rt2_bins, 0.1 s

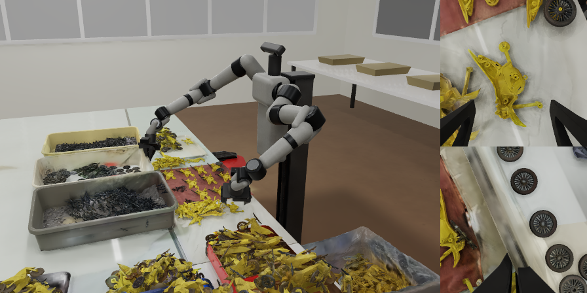R 565 -170 65, 20 46 -86, 91 -41 -1, 3. L 302 325 41, -18 -50 -85, -94 35 -1, 71. Camera 854 1709 825, -31 -89 -34, -94 33 0

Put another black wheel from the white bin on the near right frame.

0 122 132 131 129 127 129 134 128 128 128 128 129 128 54
